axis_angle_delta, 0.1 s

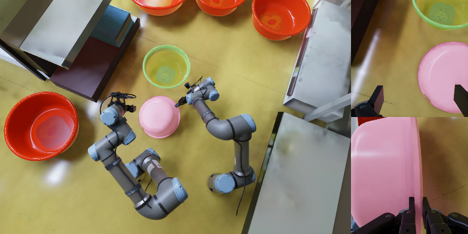R 522 57 96, -57 73 -36, 22 -29 -93, 11. L 372 362 431, 49 0 -87, -1 -100 -1, 87. Camera -17 72 1676, 27 -1 -96, 11 -99 4

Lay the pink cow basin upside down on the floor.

right position: 0.7 -2.1 -4.5; rotation: -0.82 -0.57 0.01 0.6; gripper: 0.0
